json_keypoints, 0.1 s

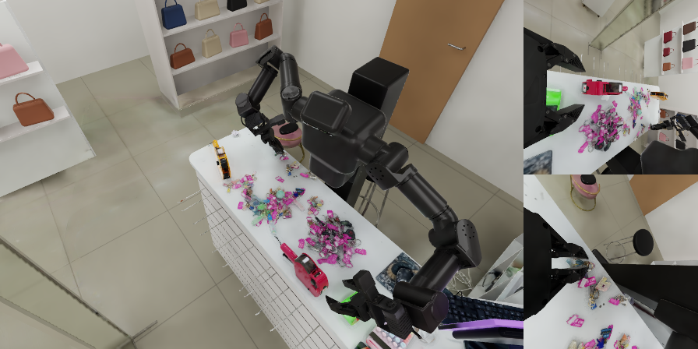R -72 -330 42, -40 38 -84, 69 72 0, 19. L 361 342 137, -6 -70 -71, -100 8 0, 79. Camera 808 438 1177, -46 -47 -75, -73 69 0
{"right": {"points": [-24.1, -375.6, 142.6, -85.2, -344.1, 42.3, -58.2, -315.9, 42.3]}, "left": {"points": [368.0, 426.5, 222.2, 311.3, 346.3, 137.3, 410.1, 337.9, 137.0]}}

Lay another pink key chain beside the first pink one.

{"right": {"points": [-30.8, -377.8, 126.4, -84.4, -338.8, 25.9, -70.2, -324.7, 25.8]}, "left": {"points": [368.0, 426.5, 222.2, 310.9, 346.3, 137.3, 410.7, 337.9, 137.2]}}
